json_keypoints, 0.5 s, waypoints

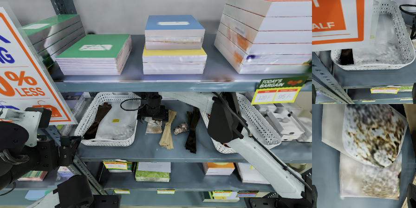R 337 108 47, 13 6 -99, -4 -100 -6, 90. L 110 347 235, 83 -3 -55, -3 -100 1, 97. Camera -99 77 550, 75 2 -67, 2 -100 -2
{"right": {"points": [321.1, 101.0, 166.1, 339.1, 163.0, 50.9, 335.2, 53.0, 43.9]}, "left": {"points": [9.9, 349.8, 301.5, 108.5, 288.0, 236.0, 111.5, 405.3, 234.9]}}

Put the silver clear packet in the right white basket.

{"right": {"points": [329.2, 100.4, 158.2, 348.4, 162.0, 43.0, 345.3, 52.2, 36.3]}, "left": {"points": [9.8, 350.0, 301.8, 108.3, 287.9, 236.1, 111.4, 405.6, 235.1]}}
